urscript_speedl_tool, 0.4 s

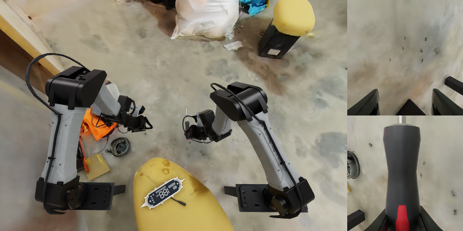R 77 820 234, -59 80 14, 80 60 1, 25. L -148 792 262, 60 80 -2, 80 -60 1, 50. Camera 997, 0 92 39, 100 0 0

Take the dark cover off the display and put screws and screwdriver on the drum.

speedl(in_tool([0.011, -0.058, 0.040, 0.20, 0.04, 0.10]), a=5) # right
rq_move(218) # right
speedl(in_tool([0.034, 0.104, 0.034, -0.21, -0.05, -0.02]), a=5) # left
rq_move(124) # left
